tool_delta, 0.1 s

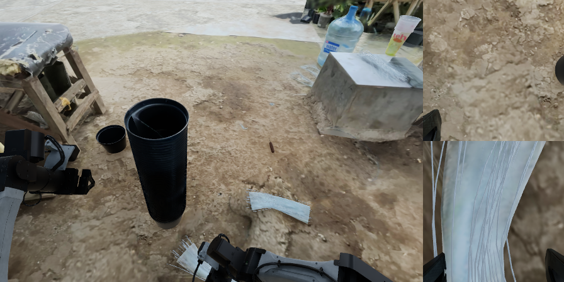R 31 828 198, -40 90 17, 44 2 90, 75. L -389 539 348, 0 87 49, 100 1 0, 98. Camera 861, 2 71 70, 100 -3 0

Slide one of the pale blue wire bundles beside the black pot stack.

R552483494498515501459 L500500500
